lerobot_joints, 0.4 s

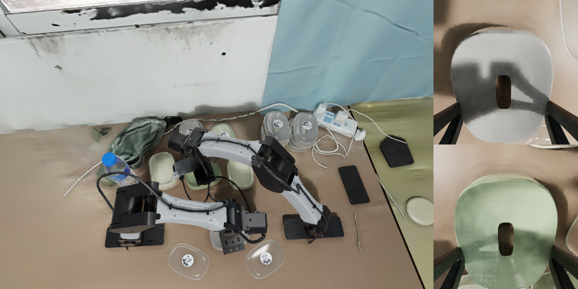R joints 60 132 108 -68 0 -45, 216 70 43, -1 -2 -100, 96 27 -2, 89. L joints -92 105 69 -54 0 -12, -8 -13 49, 1 -1 -100, -98 -19 -1, 88. Camera -151 24 973, 46 -1 -89, -4 -100 -1
{"right_j1.pos": 60.2, "right_j2.pos": 131.7, "right_j3.pos": 108.2, "right_j4.pos": -68.1, "right_j5.pos": -0.1, "right_j6.pos": -45.4, "right_grip.pos": 90, "left_j1.pos": -92.0, "left_j2.pos": 105.1, "left_j3.pos": 69.4, "left_j4.pos": -54.3, "left_j5.pos": -0.5, "left_j6.pos": -12.4, "left_grip.pos": 90}

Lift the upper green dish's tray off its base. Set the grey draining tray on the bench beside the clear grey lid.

{"right_j1.pos": 61.1, "right_j2.pos": 131.8, "right_j3.pos": 107.7, "right_j4.pos": -67.7, "right_j5.pos": 0.0, "right_j6.pos": -45.7, "right_grip.pos": 85, "left_j1.pos": -93.0, "left_j2.pos": 105.2, "left_j3.pos": 67.7, "left_j4.pos": -53.4, "left_j5.pos": -0.1, "left_j6.pos": -12.5, "left_grip.pos": 84}
